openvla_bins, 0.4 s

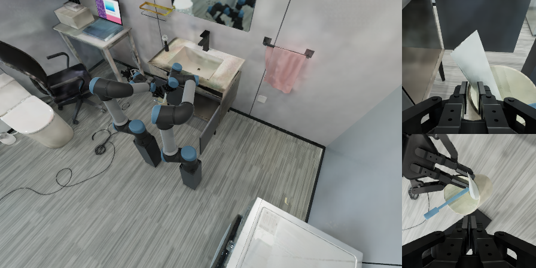R -295 -367 1638, -40 49 77, 91 16 38, 1. L -359 -353 1752, 75 59 29, -41 77 -48, 11. Camera 1674, 0 -53 -85

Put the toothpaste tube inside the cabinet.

124 120 143 120 114 106 120 128 128 128 128 128 128 1
